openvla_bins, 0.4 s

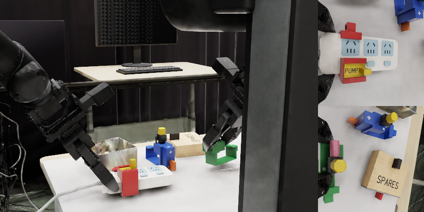R 149 110 1066, -35 69 63, 79 -15 60, 48. L -109 181 922, 52 76 40, 39 20 -90, 69. Camera 400, 0 -98 -21

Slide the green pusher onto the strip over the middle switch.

103 121 85 118 37 100 8 128 128 128 128 128 128 78
